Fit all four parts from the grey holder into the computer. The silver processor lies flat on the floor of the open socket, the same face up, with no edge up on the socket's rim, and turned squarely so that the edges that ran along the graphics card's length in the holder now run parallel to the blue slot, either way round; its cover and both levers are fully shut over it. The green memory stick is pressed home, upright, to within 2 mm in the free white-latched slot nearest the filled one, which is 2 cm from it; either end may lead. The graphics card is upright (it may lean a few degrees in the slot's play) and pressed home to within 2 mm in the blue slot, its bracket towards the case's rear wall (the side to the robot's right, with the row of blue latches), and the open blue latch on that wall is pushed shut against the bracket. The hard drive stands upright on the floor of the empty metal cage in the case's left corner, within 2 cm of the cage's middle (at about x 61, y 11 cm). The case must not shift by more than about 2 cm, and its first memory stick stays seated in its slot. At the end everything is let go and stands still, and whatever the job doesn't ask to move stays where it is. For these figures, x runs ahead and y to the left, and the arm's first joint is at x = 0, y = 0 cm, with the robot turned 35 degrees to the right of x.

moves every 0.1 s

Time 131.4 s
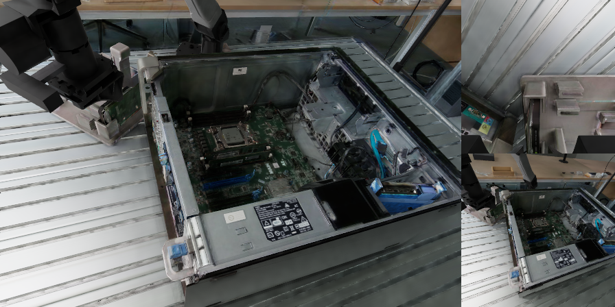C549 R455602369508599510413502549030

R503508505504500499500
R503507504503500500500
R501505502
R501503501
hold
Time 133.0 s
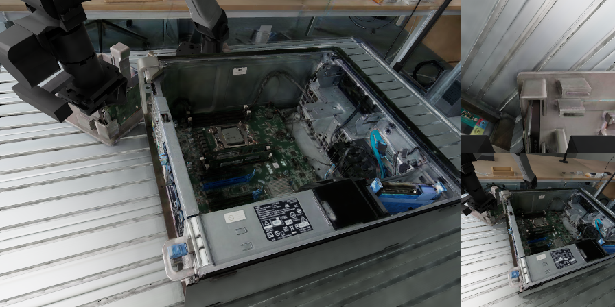C549 R457606372509599515413501549024

R499497498
R499495498
R499495499
R499494499
R499494499
R499494499
R499494499
R500495499
R500495499
R499495499
R500495499
R500495499
R499495499
R500496500
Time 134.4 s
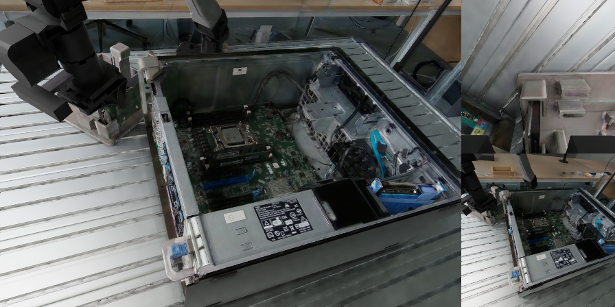C549 R456606372508599514413500549024

R500497500
hold
hold
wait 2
R500501500500500499491
R500501500500500499491
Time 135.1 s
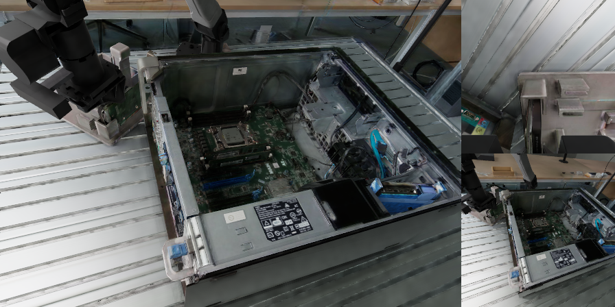C549 R456605371508599513413500549015

R500501500500500500487
R500501500500500500489
R500501500500500499490
R500501500500500499494
R499501500500500500494
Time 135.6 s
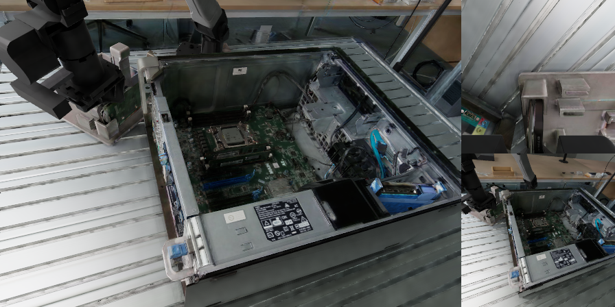C549 R456605371508599513413500549012

R499501500500500500494
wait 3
R500496500
R500490500
R499484500499500501490
R499479499497500501490
R500473501497500502490
R501468503495500503490
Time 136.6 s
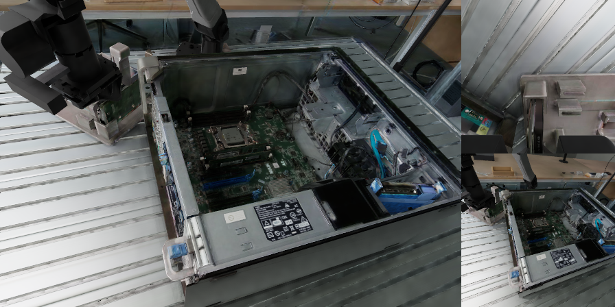C549 R455602370506599510413500549012

R501458501492500505490
R499452499489500508490
R496444493484500510490
R493439489481500512490
R493435486480499514490
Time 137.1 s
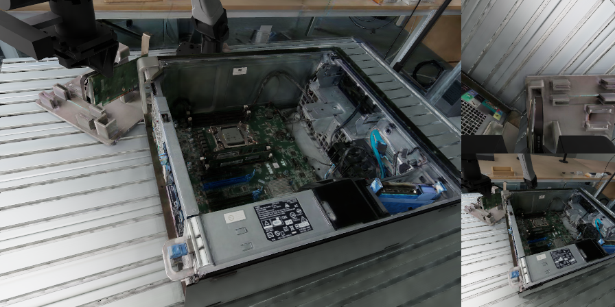C549 R454585367495600492413500549012

R494434485479498515490
R497435484480495515490
R499437482481493516490
R502442479483488517490
R505446479485485517490
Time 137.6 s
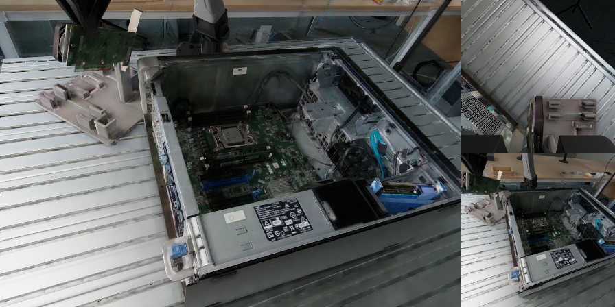C549 R453562360479592467410495544012

R509455480489481517490
R511462480492479518490
R513470481495477518490
R514473481497476518490
R514475481497476518490
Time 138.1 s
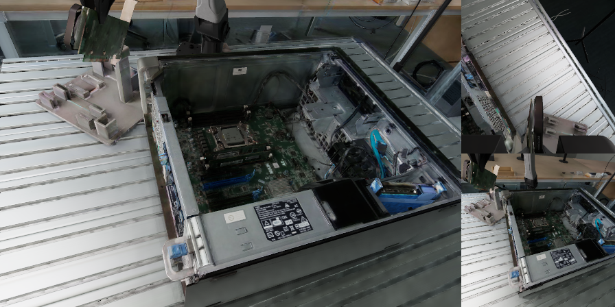C549 R460553353476587456403482518012

R514476481498476518490
R515480482499476517490
R515480482499475517490
R516483482500475517490
R517485481501475517490
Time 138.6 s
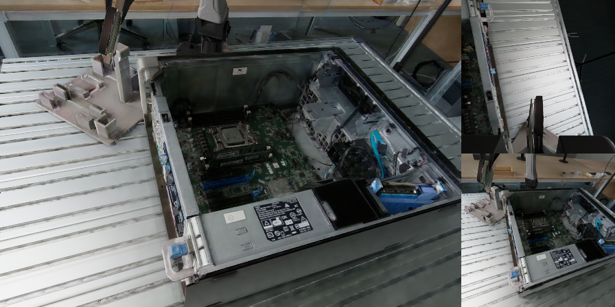C549 R469550348477584451406467487012

R519485480500475517490
R521487480501475517490
R522491481502476516490
R523492480502476516490
R525494480502475515490
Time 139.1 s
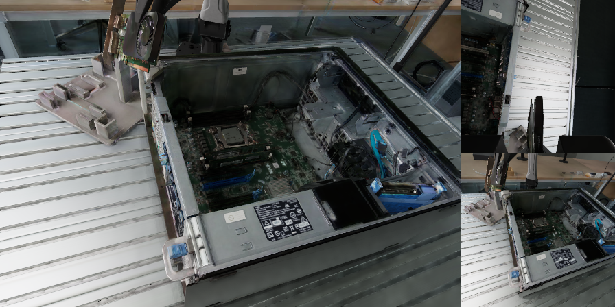C549 R479547343480583448419456461012

R526497480503475515490
R529500480503475515490
R530502480503475515490
R533505481504475514490
R533508481504475514490
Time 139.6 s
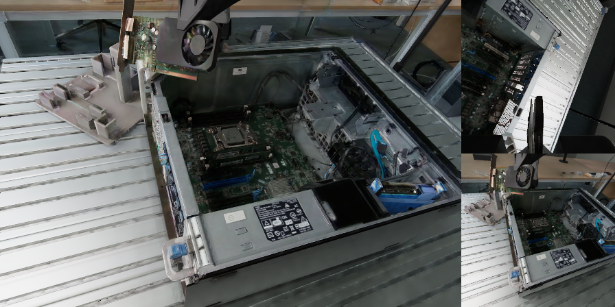C549 R494545339487582445446447435012

R535511482505475514490
R537514482506475514490
R538519483507475514490
R539522484507474514490
R538523487507474513490
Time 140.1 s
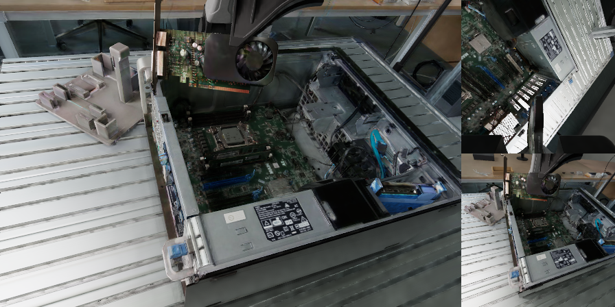C549 R510547337495584446477446419012

R537525488508475513490
R537528488508475512490
R538533489509474512490
R533543490512474511490
R530550489514475510490
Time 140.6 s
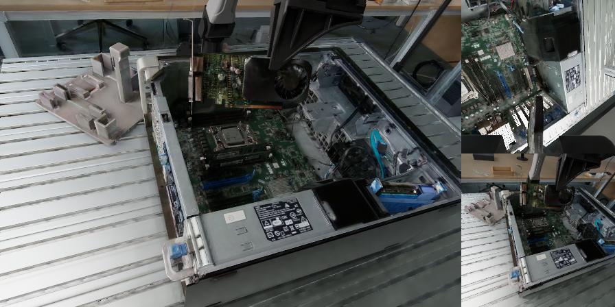C549 R523554337499588453509453412012

R522542489511482507490
R516546489512485505490
R513549490513486504490
R512551490514487504490
R507557490516489504490
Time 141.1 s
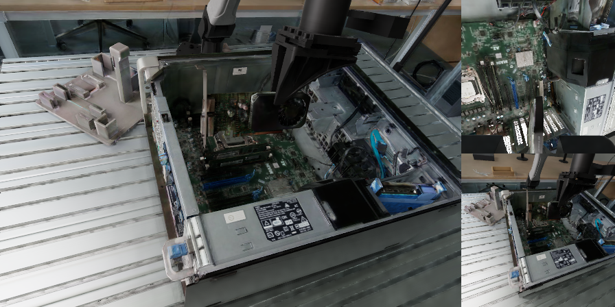C549 R527567335500594466525467409012

R502561491517492504490
R499557494516494503490
R495553496515496503490
R492547498514497503490
R492541498513498503490
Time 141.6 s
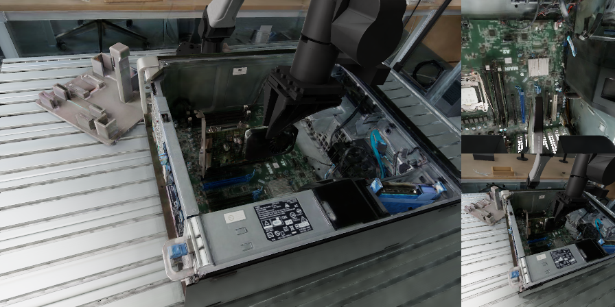C549 R527582333498598479531481407012

R493538500512498502490
R495531501510498502490
R495525502509498501490
R494523502509498501490
R494525502510499502490
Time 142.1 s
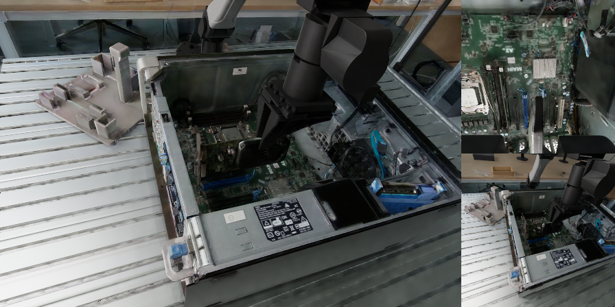C549 R525587333497599485532487406012

R493525501510499502490
R494523500509499501490
R493519500508499501490
R495516500507499501490
R496514500506499500490
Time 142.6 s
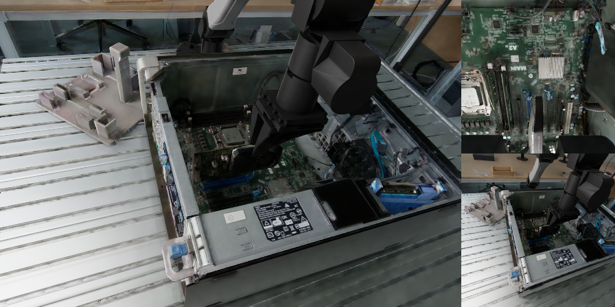C549 R523591332496599491532492405012

R498513501505498500490
R498512502505498500490
R498512502505499500490
R498512502505499500490
R498511501504499500490
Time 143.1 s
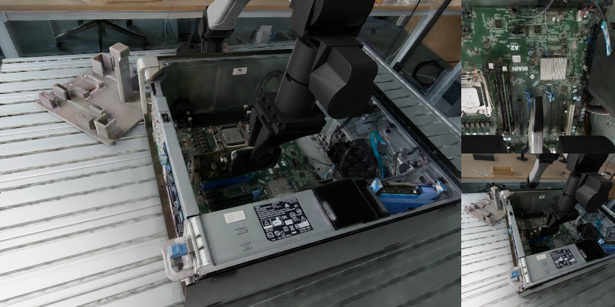C549 R523593332496600493532495406012

R499508501
R500502500
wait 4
R498502499500500501490
R496505498501500501490
R496505498
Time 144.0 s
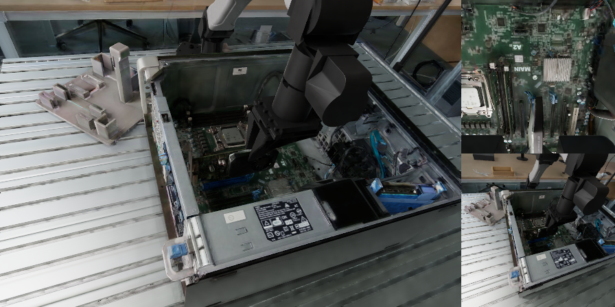C549 R522595333495600495533497406012

R495507498
R494507498502501501490
R495507498
R495508498
R494509498502500501490
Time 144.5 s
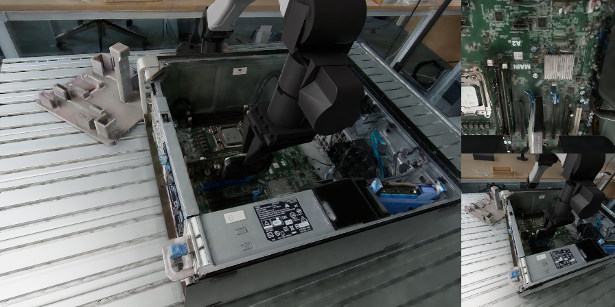C549 R521597332495600497533499406012

R495507498
R496507499
R498504499
R499502499
R499502499
R499502499
R499502499
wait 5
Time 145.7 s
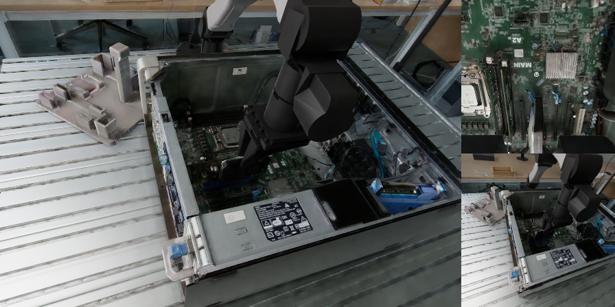C549 R520599332494600498533500406012

hold
R499499498499500501490
R497499496498500502490
R498499497
R498499497
R498499497
R498499497
R498499497
R498499498
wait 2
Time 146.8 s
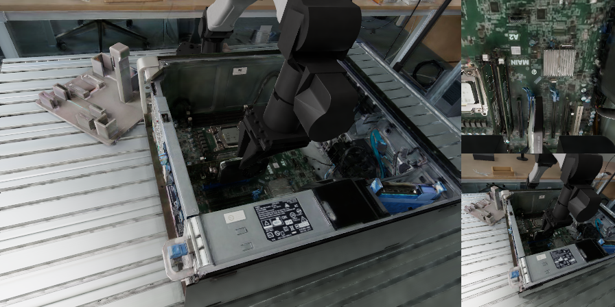C549 R519598331493600497533499406012

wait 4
R500498501
hold
R500498501501500500490
R500498502
R500500502
R500502502502500501490
R500503502
R500505502
R499506502503500501490
R499507502503500501490
R499508502504500501490
R500510502504500501490
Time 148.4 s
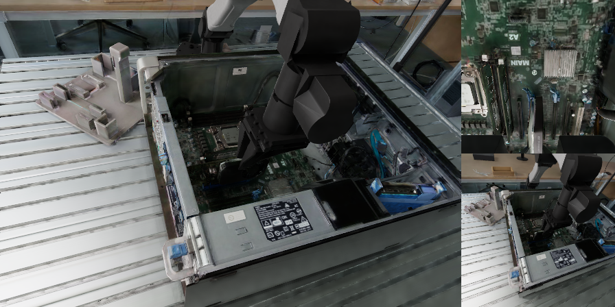C549 R519599331493600497533500406012

R500511503504500501490
R499511503504500501490
R500510503504500501490
R499510503504500501490
R500509502504500501490
R500510502504500501490
R500509503504500501490
R500509503504500501490
R499509502504500501490
R499509502504500501490
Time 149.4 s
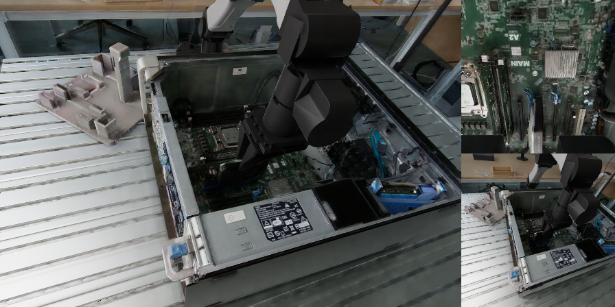C549 R519600331492600498533501406012

R499509503503500501490
R499509503
R499509503
R499508505504500501490
R498507508505500501490
R497507510506500501490
R497506512506500501490
R497506513507500501490
R496506514508500502490
R496506516508500502490
R495506518509500502490
R495506518509500502490
R495507518509500502490
R496507514508500502490
R497508511506500501490
R498508508505500501490
R498508508505500501490
R499508505504500501490
R500508502502500500490
R500508501
R499508502
R499508503
R499508503
R499508503
R499508503
R499508503
R499508503
R499508503
R500505502502500500490
R500501502501500500490
R500499502500500499490
R500496502
R500496502
R500495501499500499490
R500495501
R500495501
R500495502
R500495501
R500495501
R500495501
R500495501
R500495501
R499494504500500500490
R498494508502500500490
R498494507
R498494510
R497493512503500500490
R497493512503500500490
R496493513504500501490
R496492515504500501490
R496492515504500501490
R496491514504500501490
R496491515504500501490
R496490515504500500490
R496490515504500500490
R496490515504500500490
R496490514504500501490
R496490515504500500490
R496490515504500500490
R496490514504500500490
R496490514504500500490
R496490515504500501490
R496490514504500500490
R496490514504500500490
R496490514504501500490
R497490511
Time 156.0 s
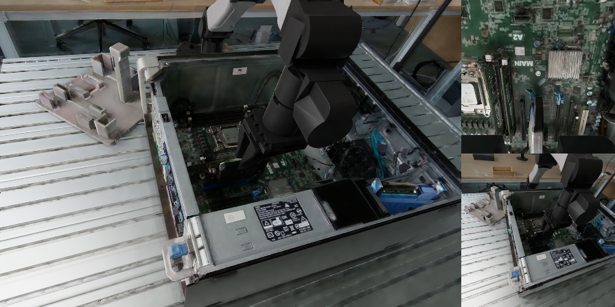C549 R519600332492600500533503406012

R497490511
R497494511
R497496511
R497497511
R499497507
R500495502
R500496503
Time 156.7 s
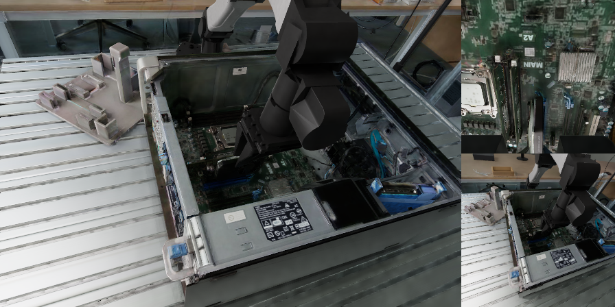C549 R518602334491599504534507406012

R499496504499501499490
R499497504
R499499505
R499498506500502500490
R499498506
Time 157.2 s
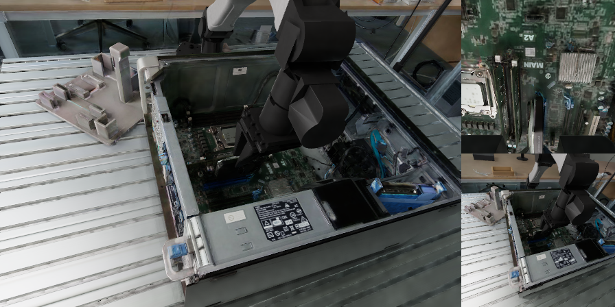C549 R518602334491600503535506407012

R499498506
R499498506
R499498506
R499498506
R498498506
R499498506
R499498506
R500498502500502499490
R500498499498502499490
R501499497497502499490
R502501494496502498490
R502501491495502498490
R503501488494503498490
R503500488493503498490
R503502488494503498490
R503502488494503498490
R503502488494503498490
R503504488494503498490
R503504488494503498490
R503503488494502498490
R503502488494502498490
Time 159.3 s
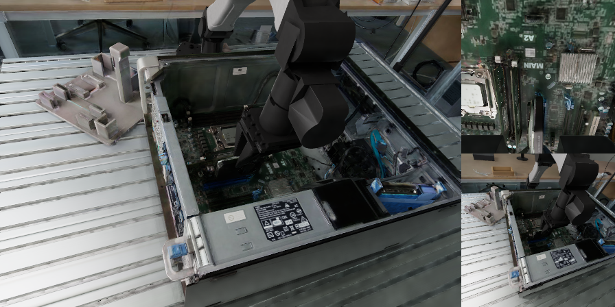C549 R518602334491600503535506407012

R503501488494502498490
R500500500500500500490
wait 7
R500496499
R500491499
R501488498
R501486497499501499490
R502487494498501499490
R503492492497502499490
R505496487495503498490
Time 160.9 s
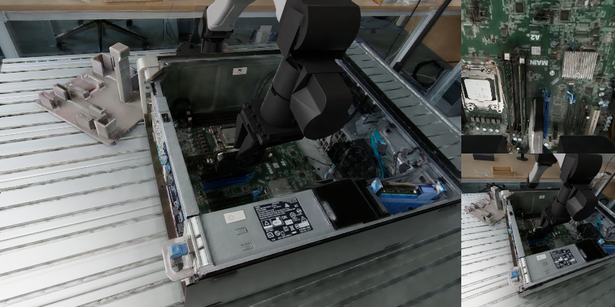C549 R518598336491599504535507407012

R507499482493503497490
R507501481492502497490
R507502480492502497490
R507502481493502497490
R507502482493502497490
R507502482493502497490
R507502481493502497490
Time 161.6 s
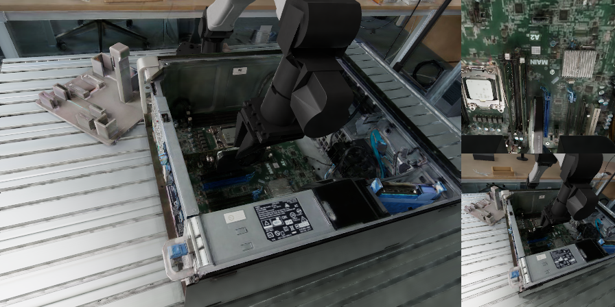C549 R518598336491600504533507406012

R507502482493501498490
R506501484494500498490
R505500488495500498490
R503499492496500499490
R502499495
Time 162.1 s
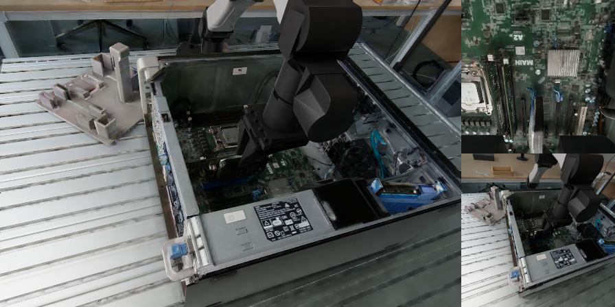C549 R519598332493600499532501405012

R501500498
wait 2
R500500502
R500500502
R500500502
R500500502
R499500502
R499500502
R499500502
R499500502
R499500502
R499500502
R499500502
hold
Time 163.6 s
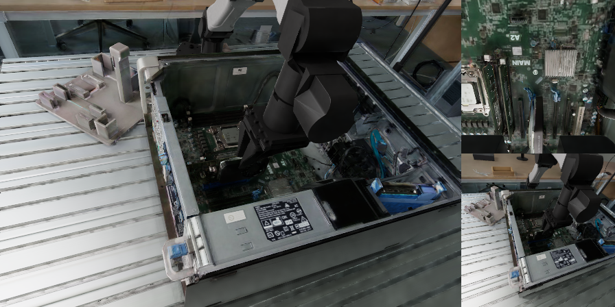C549 R519599331493600498532501405012

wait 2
R499498500
R499497499
R500496499
R500496499
R500496499
R500496498
R500496498
R500496499
hold
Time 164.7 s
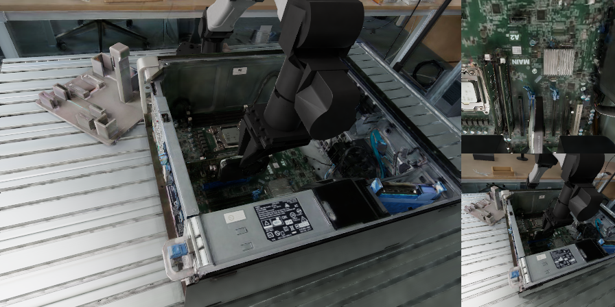C549 R519597331493600498532500405012

hold
hold
R499502500
R499503500
R500503500
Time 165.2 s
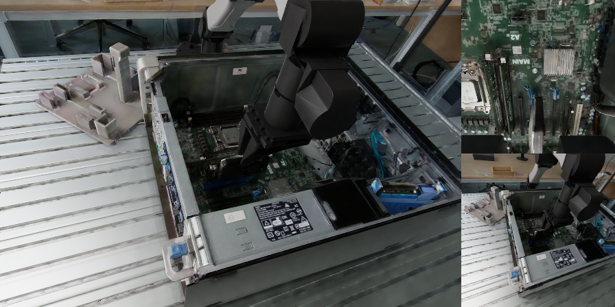C549 R519597331493600498532500405012

R500503500
R500502500
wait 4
R500502499
R500504499
R500505499
R500507499501500500490
R500509499
R500510499
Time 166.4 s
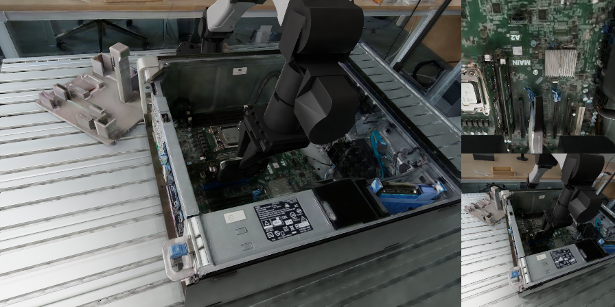C549 R519599331493600499532502405012

R501509499501500500490
R501509499501500500490
R501509499
R500507499
R501504499
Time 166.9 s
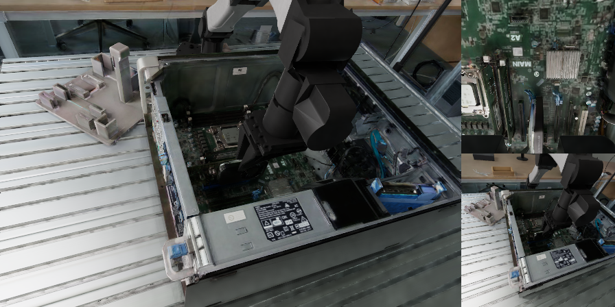C549 R519600331492600501532503405012

R501503499
R501503499
R501503499
R501503499
R501503499
R501503499
R501502499
hold
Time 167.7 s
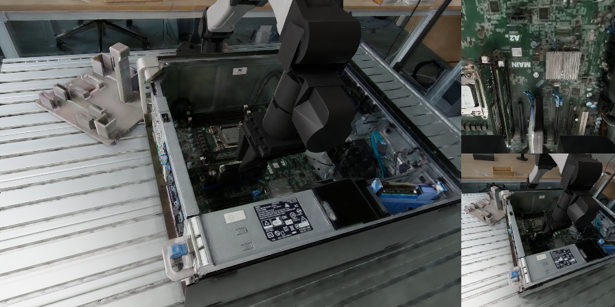C549 R519601331492600501532503405012

hold
hold
R500502500
R500503500499500499490
R500503500499500498490
R500504500499499497490
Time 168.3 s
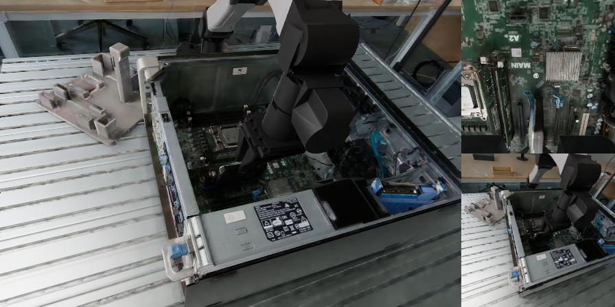C549 R519602331492600500532503405012

R500504500499499496490
R500505500500499496490
R500505500500500496490
R500504500500500497490
R500504500500500497490
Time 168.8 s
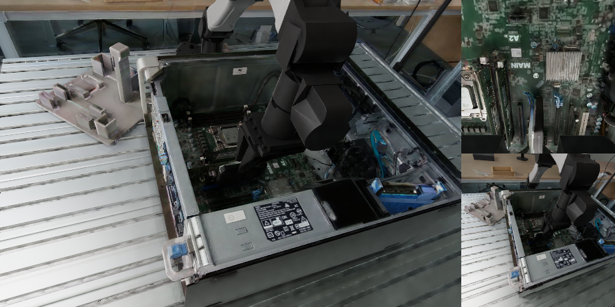C549 R519602331493600499532501405012

R500504499501500497490
R500504499501500497490
R500504499501500497490
R500504499501500497490
R500504499501500497490
R500504499501499497490
R500504499501500497490
R500502499501500497514
R500501499501500497500
R500499499501500497508
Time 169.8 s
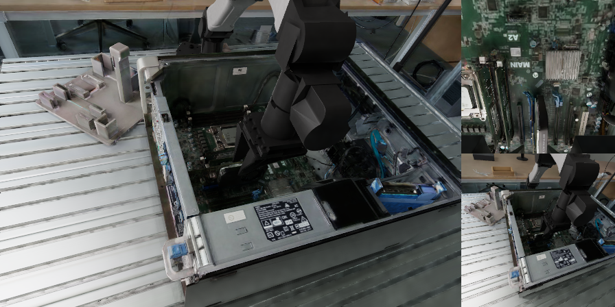C549 R519602331493600498532501405025

R501498500501499497493
R501496501501499497504
R501494504503499497507
R501491504503499497510
R501488504502499497507
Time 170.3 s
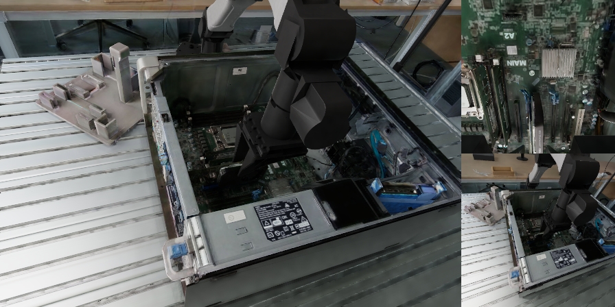C549 R519601330493600496532499405029

R499473503496506496500
R497458503490514495500
R495451502486526494495
R493445500481536492495
R493444498479543490495
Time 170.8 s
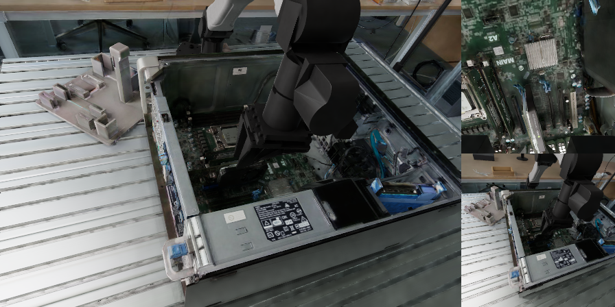C549 R518595330493599490509490401025

R493448497479546489500
R493455496480547486500
R493460497482548484500
R492464498483548482493
R492463497483547480493
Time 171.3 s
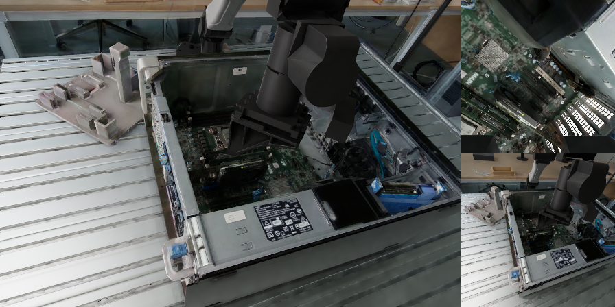C549 R514588329494597477453476415017

R492464497485546478495
R493464497485546476500
R494462495485545473494
R496465496487543471500
R497464495488542469500
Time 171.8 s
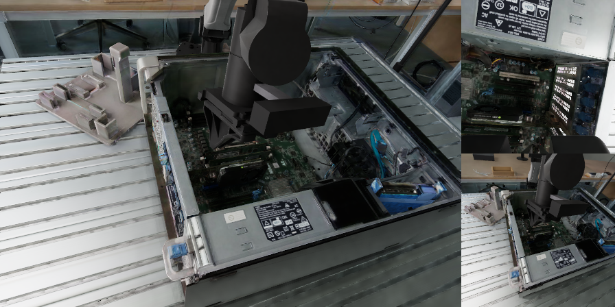C549 R506584327496595469410483459008

R498462494488541468500
R498462493489540467500
R499462493490540467500
R499462493491539466500
R499461492492538465500
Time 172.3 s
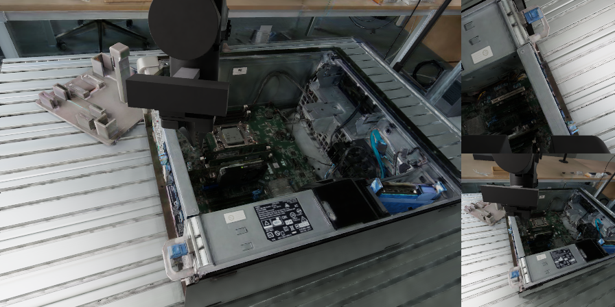C549 R499582325507593463402512513008

R498462492494537464496
R497463492496536464500
R495465491498535463495
R494469491500534462500
R492476491503533461500
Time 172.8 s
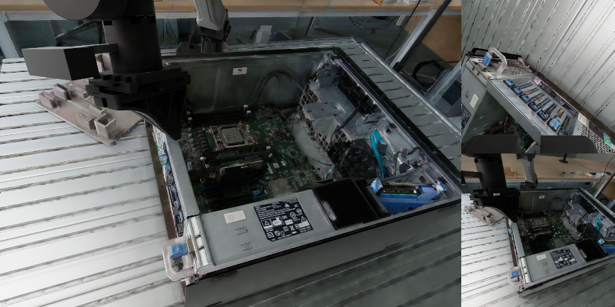C549 R491576322520587455430545556000

R490485492506532460500
R489490491508530459500
R487493491508529459500
R493498492507524464500
R498502494505518470500
